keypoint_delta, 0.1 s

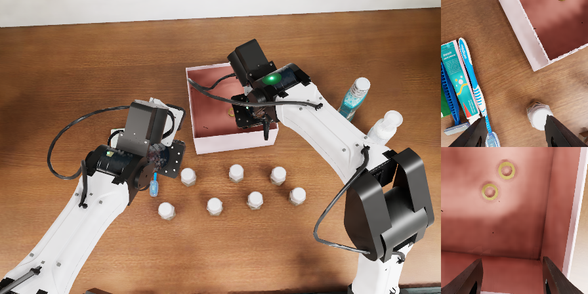R 59 777 394, -5 95 29, 97 -2 24, 43. L -123 756 301, 15 87 47, 95 0 -31, 43. Camera 894, -2 93 37, 100 2 0

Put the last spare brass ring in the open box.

R528481468493495512503497508 L500500500504500499496499502
